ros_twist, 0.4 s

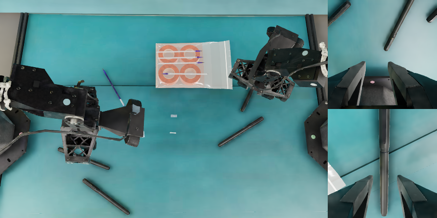R 135 -236 32, 13 -7 -99, -44 -90 1, 26. L -17 187 146, 1 19 -98, -100 2 -1, 24. Camera -167 7 801, 30 0 -95, 1 -100 0

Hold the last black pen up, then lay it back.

right_twist: {linear: {x: 0.003, y: 0.001, z: -0.030}, angular: {x: -0.01, y: 0.00, z: -0.02}}
right_gripper: {position: 0.027}
left_twist: {linear: {x: 0.000, y: 0.000, z: 0.000}, angular: {x: 0.00, y: 0.00, z: 0.00}}
left_gripper: {position: 0.026}
